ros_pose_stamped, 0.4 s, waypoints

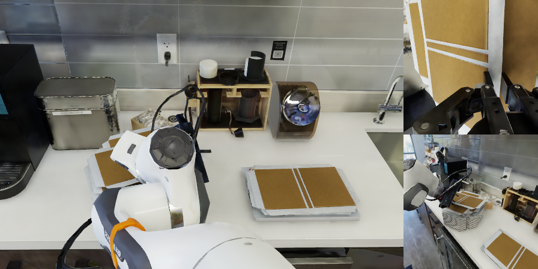R 486 -75 174, 58 25 -77, -71 -31 -64, 15. Camera -106 -212 777, 79 1 -62, 3 -100 2
pose: {position: {x: 0.4863, y: -0.0753, z: 0.1736}, orientation: {x: -0.789, y: 0.513, z: -0.186, w: 0.282}}
gripper: {position: 0.0151}

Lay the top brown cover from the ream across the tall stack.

pose: {position: {x: 0.4862, y: -0.0734, z: 0.1780}, orientation: {x: -0.787, y: 0.514, z: -0.186, w: 0.287}}
gripper: {position: 0.0543}
